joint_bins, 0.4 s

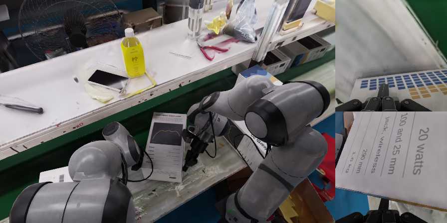R joints 19 2 -21 -158 55 120 -103, 274 -157 80, -28 70 -66, 71 -31 -63, 0. L joints -35 11 3 -139 -31 149 -56, 402 14 72, -10 -23 -97, 77 -64 8, 1. Camera -44 119 1067, 54 -30 -79, -49 -87 0

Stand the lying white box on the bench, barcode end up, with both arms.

124 115 125 119 119 114 142 0 127 114 128 125 142 103 111 1
